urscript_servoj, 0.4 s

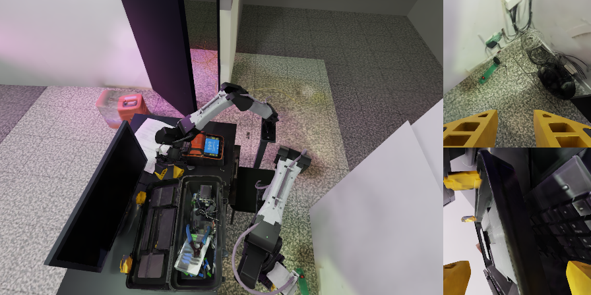R joints 34 134 105 -15 -34 89, 441 186 101, 17 80 -57, -56 -39 -73, 72. L joints 72 74 61 -59 -37 -65, -16 512 180, -51 41 -76, 61 79 2, 26. Camera 154 534 985, 7 -51 -86, -99 -14 0
servoj([0.5938, 2.3339, 1.8280, -0.2611, -0.5987, 1.5530]) # right
rq_move(59) # right
servoj([1.2627, 1.2995, 1.0621, -1.0299, -0.6462, -1.1278]) # left
rq_move(184) # left

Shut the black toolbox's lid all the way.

servoj([0.6474, 2.4279, 1.9423, -0.1866, -0.5648, 1.5187]) # right
rq_move(60) # right
rq_move(185) # left
